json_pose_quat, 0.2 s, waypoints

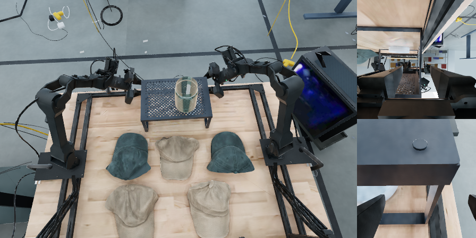R 354 -174 67, 1 78 -63, 100 -1 0, 79. L 348 131 77, 0 -90 -44, 100 1 -2, 51. Camera -257 -8 940, 44 -2 -90, -6 -100 0
{"right": {"position": [0.354, -0.174, 0.067], "rotation": [0.301, -0.641, -0.637, -0.306], "gripper": 0.079}, "left": {"position": [0.348, 0.131, 0.077], "rotation": [0.370, 0.591, 0.608, -0.380], "gripper": 0.051}}

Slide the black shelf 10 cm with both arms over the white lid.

{"right": {"rotation": [0.301, -0.640, -0.637, -0.307], "gripper": 0.039}, "left": {"gripper": 0.011}}
